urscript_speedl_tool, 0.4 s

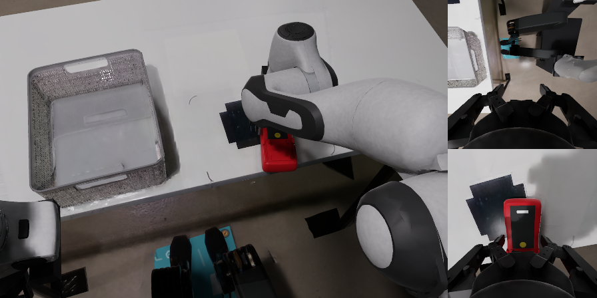R 137 859 568, 0 100 -3, 100 0 2, 85. L -267 583 127, -1 100 0, 22 0 -98, 85. Camera 901, 0 86 51, 100 0 0

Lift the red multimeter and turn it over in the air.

speedl(in_tool([0.000, 0.000, 0.020, 0.00, 0.01, 0.00]), a=5) # right
rq_move(1) # right
speedl(in_tool([0.000, 0.000, 0.000, 0.00, 0.00, 0.00]), a=5) # left
rq_move(0) # left
